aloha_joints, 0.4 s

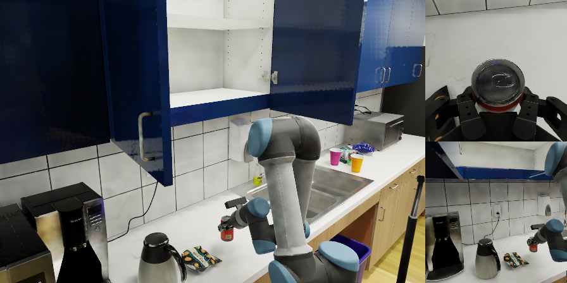R joints -205 -63 146 -220 -81 -9, 515 -48 108, 73 -16 -67, -21 -98 0, 54. Camera -359 854 850, 70 -66 -27, -68 -73 0
[-3.579, -1.099, 2.551, -3.845, -1.405, -0.154, 0.64]

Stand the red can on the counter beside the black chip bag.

[-3.587, -1.037, 2.549, -3.907, -1.400, -0.160, 0.35]
